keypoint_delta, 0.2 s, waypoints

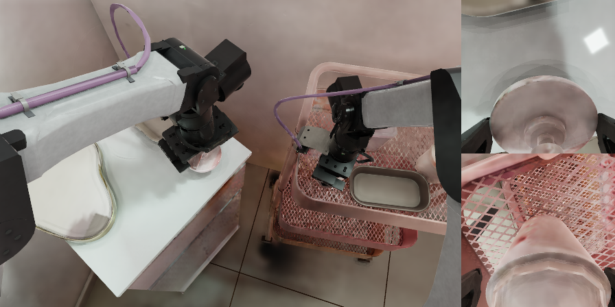R 230 700 269, 3 100 -2, 47 0 88, 89. L -58 566 248, 0 100 1, 79 -1 61, 73. Camera 607, 0 92 40, 100 1 0

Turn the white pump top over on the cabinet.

R501499501498501495503501503 L498519498485502489511499507
